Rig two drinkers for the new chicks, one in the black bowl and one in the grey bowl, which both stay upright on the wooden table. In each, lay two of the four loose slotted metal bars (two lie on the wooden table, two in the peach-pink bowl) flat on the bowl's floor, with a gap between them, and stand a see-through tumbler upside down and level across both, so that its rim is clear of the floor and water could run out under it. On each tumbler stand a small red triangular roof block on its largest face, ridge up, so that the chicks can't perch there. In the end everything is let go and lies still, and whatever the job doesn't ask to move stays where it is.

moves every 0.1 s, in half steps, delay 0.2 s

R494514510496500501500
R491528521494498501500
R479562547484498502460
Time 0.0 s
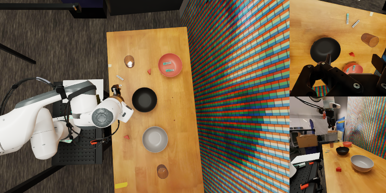C583 R474737278506595530479472594088e358646228

R472590567478498503460
R463620583472498505460
R462636588470496505465
R466648585470496505475
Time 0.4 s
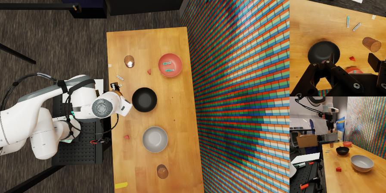C583 R470747286504597523477479595066e362645231

R469654580472496505485
R475660572476498504495
R477666566478498503500
R483658554484498504500
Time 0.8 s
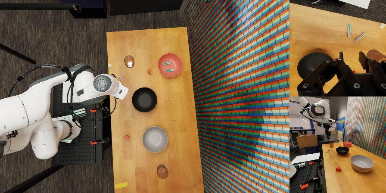C583 R463768298502600508475493596040e375644238

R488648544489500505500
R498616532493502504500
R504590524
R509552518
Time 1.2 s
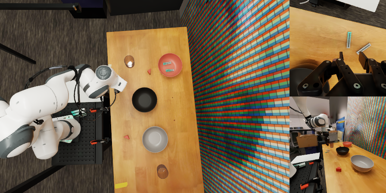C583 R459791303501600500473500596040e393646245

R512524514
R514506507
R516498504
R515496500
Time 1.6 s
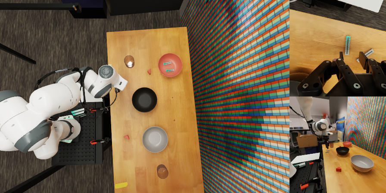C583 R459797306499600500473500596040e402649248

R512498499
R510500498
R506502499
hold
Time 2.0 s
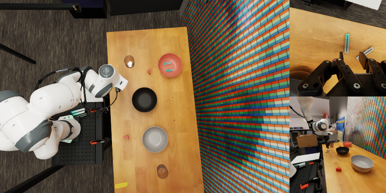C583 R460797306501600500474500597040e402649248

hold
hold
hold
hold
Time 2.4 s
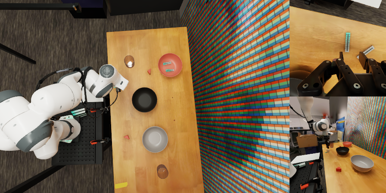C583 R460797306500600500474500597040e403649248

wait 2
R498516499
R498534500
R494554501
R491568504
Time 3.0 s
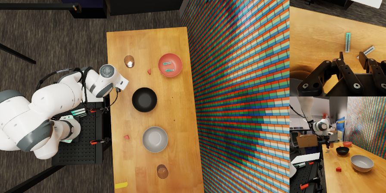C583 R460798305500600499474501597040e405650249

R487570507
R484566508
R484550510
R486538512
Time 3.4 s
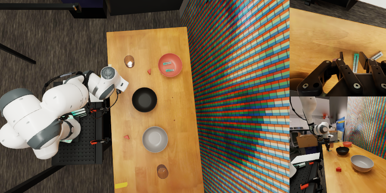C583 R459807304500600498474502597040e411653251

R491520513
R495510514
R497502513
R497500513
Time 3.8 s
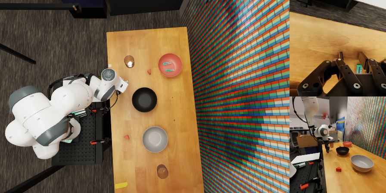C583 R458812303499600498474502597040e415655252

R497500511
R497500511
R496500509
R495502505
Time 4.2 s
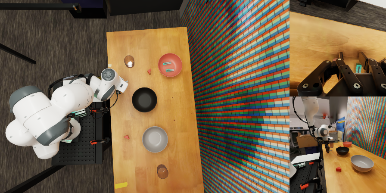C583 R458812304500600499474501597040e415655253

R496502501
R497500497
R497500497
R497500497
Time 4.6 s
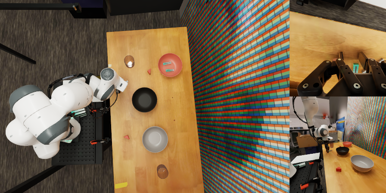C583 R458812305500600499474501597040e415655254

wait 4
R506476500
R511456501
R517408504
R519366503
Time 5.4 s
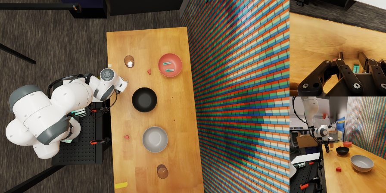C583 R458812305500600500475500597040e413654253

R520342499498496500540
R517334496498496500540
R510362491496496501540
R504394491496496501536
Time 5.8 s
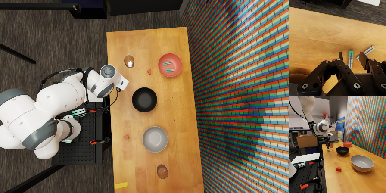C583 R462794308501600501476499597052e403649249

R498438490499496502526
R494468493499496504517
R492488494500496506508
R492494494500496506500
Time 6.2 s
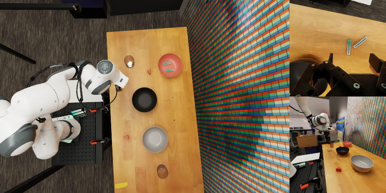C583 R463782307503600500476501597088e391646245

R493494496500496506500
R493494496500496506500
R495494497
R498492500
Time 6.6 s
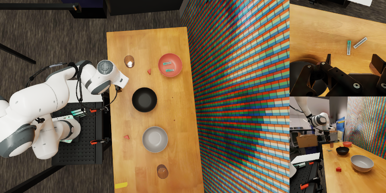C583 R462782306501600500475500597088e391645245

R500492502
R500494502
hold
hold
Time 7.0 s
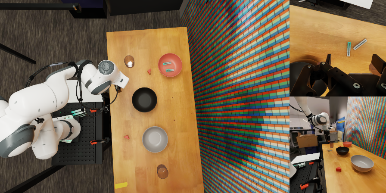C583 R462781306500600500474500597088e390645245

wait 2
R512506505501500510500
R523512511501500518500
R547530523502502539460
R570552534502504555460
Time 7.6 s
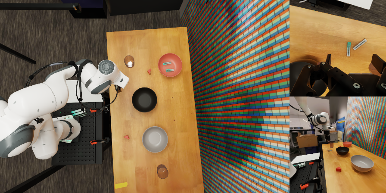C583 R462780306497600499474500597088e393646245

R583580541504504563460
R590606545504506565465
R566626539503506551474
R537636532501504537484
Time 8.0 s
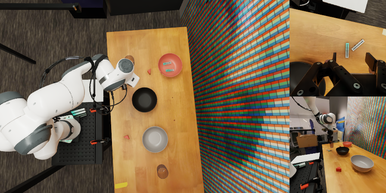C583 R470783309473596500476494597056e409652248

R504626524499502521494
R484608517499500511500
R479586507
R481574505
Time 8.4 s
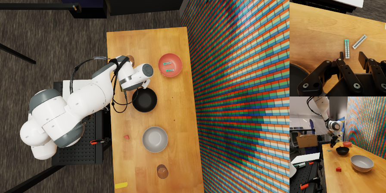C583 R472800311457590502479488597039e428663251

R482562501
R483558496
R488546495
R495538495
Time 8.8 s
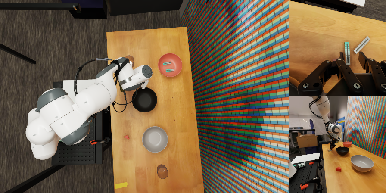C583 R469806312456590502479487597039e431666252

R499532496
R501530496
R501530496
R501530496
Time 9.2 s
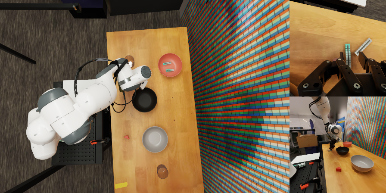C583 R468807312456590502479487597039e432667252

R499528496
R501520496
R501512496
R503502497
